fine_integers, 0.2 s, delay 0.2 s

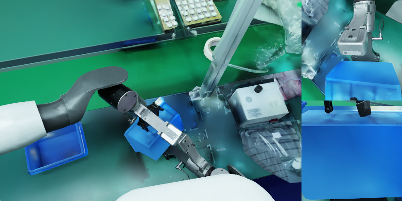R 317 -68 18, 76 51 -41, 56 -83 0, 44. L 361 -45 143, -1 -38 -92, -60 74 -30, 0. Camera 107 28 833, 43 -10 -90, -22 -97 0
31702,-6791,1807,-22939,-6971,-14850,4363,36117,-4529,14281,9304,-28077,5582,0

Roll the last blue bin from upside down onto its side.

29880,-8095,1959,-22927,-6976,-14878,4441,34900,-5116,15262,9250,-28070,5483,0
